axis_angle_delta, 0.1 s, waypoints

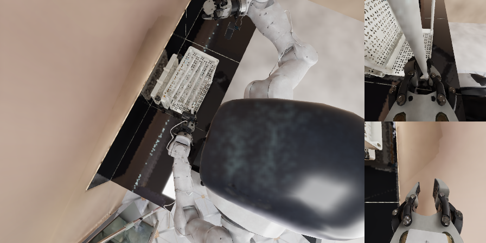R 308 -579 401, 85 52 1, 0 -1 100, 34. L 223 -206 96, -3 -95 -31, -100 2 2, 8. Camera 218 14 1062, 5 -15 -99, -95 -31 0

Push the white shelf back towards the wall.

right position: 0.0 -0.1 0.0; rotation: 0.80 0.23 -0.56 0.1; gripper: 3.5
left position: -0.1 -0.1 0.0; rotation: -0.08 0.30 -0.95 0.4; gripper: 4.7
